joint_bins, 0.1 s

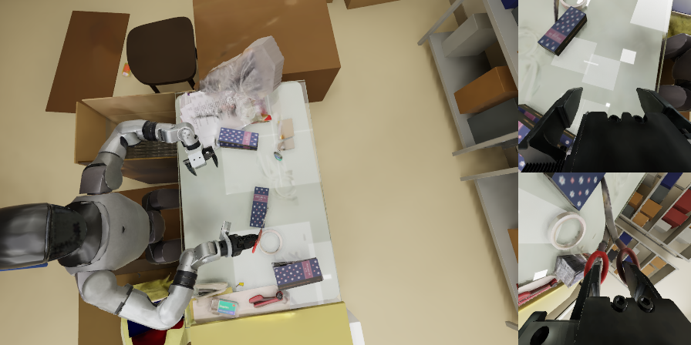R joints -66 -44 85 -8 -38 58 27, 402 -93 144, 89 6 -46, 36 55 75, 31. L joints -15 66 -7 -4 -18 20 -72, 243 185 110, 15 -62 -77, -97 -26 2, 81. Camera 428 -10 933, 2 19 -98, 99 -12 0

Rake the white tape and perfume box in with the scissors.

125 136 129 134 127 130 132 0 128 128 128 128 128 128 128 255
